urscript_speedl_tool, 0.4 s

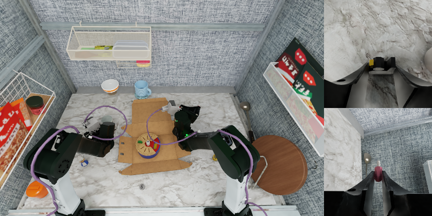R 191 629 538, 41 3 91, 24 -97 -8, 13. L -367 780 454, -71 37 59, 65 4 76, 40. Camera 806, 1 76 65, 100 -1 0

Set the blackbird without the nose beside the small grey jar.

speedl(in_tool([0.000, 0.000, 0.000, 0.00, 0.00, 0.00]), a=5) # right
rq_move(255) # right
speedl(in_tool([-0.028, -0.001, 0.009, -0.01, 0.02, 0.00]), a=5) # left
rq_move(255) # left
